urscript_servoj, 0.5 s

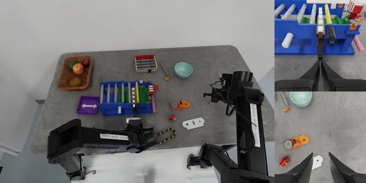R joints -20 55 64 -63 -8 -6, 237 -375 233, 54 -11 -83, -20 -98 0, 29. L joints -79 98 51 -22 -60 -66, 212 19 98, 88 0 -48, -1 -100 -1, 0. Camera -134 23 865, 57 -4 -82, -8 -100 -1
servoj([-0.3577, 0.9601, 1.1168, -1.0974, -0.1342, -0.1019]) # right
rq_move(171) # right
servoj([-1.3817, 1.7102, 0.8896, -0.3851, -1.0392, -1.1538]) # left
rq_move(255) # left

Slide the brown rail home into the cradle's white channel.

rq_move(172) # right
servoj([-1.3321, 1.7083, 0.8754, -0.2927, -1.0053, -1.0600]) # left
